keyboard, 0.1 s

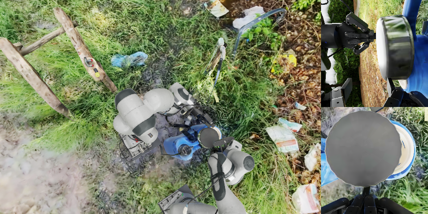R 340 1372 122, -23 93 28, 94 15 30, 0. L 320 1317 262, 69 26 -67, -16 96 21, 65. Camera 1780, 0 96 28, 100 0 0

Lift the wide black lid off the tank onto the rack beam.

R> d2 s4 x1 L> a1 w5
